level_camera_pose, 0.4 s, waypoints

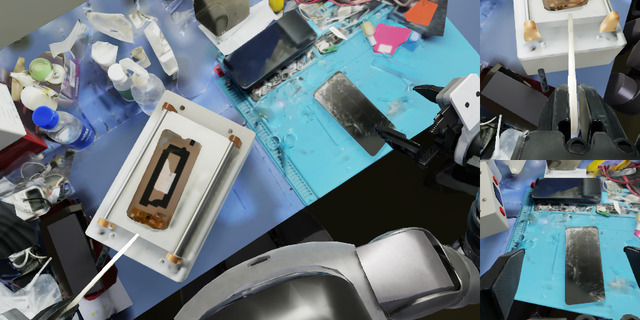R 228 542 175, -58 59 56, 73 6 69, 81. L -230 564 -94, 47 69 56, 79 -5 -61, 7. Camera 724, 0 98 19, 100 0 0
R557635294442559556573506569081 L442641226547569556579495439007

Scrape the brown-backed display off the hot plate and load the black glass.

L442639227545568558579500439000
